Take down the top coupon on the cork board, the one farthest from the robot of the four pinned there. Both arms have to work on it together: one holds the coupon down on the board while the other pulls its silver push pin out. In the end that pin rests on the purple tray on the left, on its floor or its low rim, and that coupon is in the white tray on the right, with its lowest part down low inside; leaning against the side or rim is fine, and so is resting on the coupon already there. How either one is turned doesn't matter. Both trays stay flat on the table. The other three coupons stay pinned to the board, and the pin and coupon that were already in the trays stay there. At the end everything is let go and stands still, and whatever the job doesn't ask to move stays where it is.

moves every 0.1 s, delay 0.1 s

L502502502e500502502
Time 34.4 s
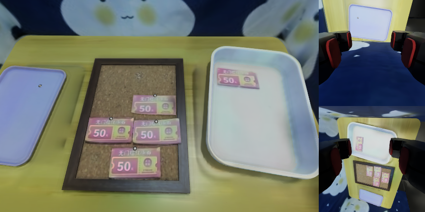C565 R582521278498596529501529404106e550431190 L382519298502600503498503400106e388445239

L508508510501502498500e499506506
L517518518501504496500e498512512
L526527526500506495500e497520519
L536536531500508493500e495528525
L543544532501509491500e500533524
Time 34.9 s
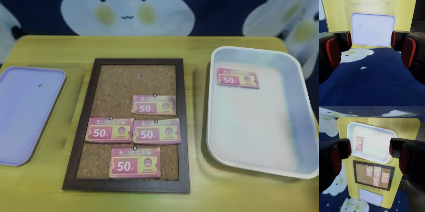C565 R582521278498596529501529404106e550431190 L391528305508600502490503401106e388452245

L553551532501510488500e500540526
L563556530500510485500e496549528
L571560525499509483500e494555527
L576561519499508482500e495559523
L581560512499508480500e495564519
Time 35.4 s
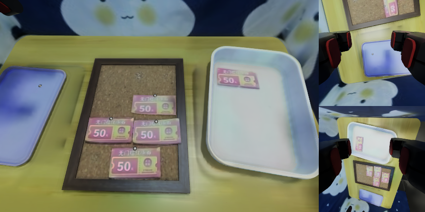C565 R582521278498596529501529404106e550431190 L424557320534594499474508404106e387477257

L583556505498506478500e496570514
L583550499498503476500e497576508
L575545495498500476500e497579499
L571537489497499476500e499575490
L564527488496496476500e499570483
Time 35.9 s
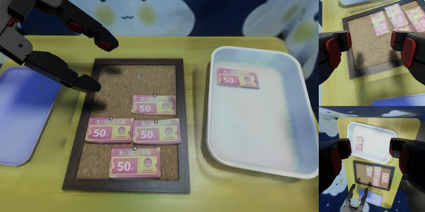C565 R582521278498596529501529404106e550431190 L466584320569572493473517405106e385515261

L555520486496494476500e497570475
L546512488496492476500e496568468
L535507490495490478500e497560464
L523506491495489481500e497555459
L514502493495488482500e497548457
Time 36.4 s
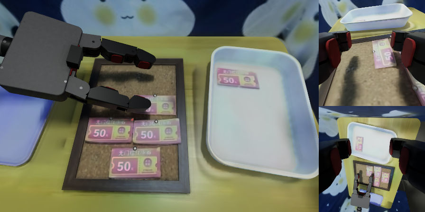C565 R582521278498596529501529404106e550431190 L492592313593536500493518402106e384549246

L506500496495488484500e497540458
L499500497496489487500e498533460
L495501498496490489500e498526463
L492501498496491491500e498521467
L491499500497492493500e499516473
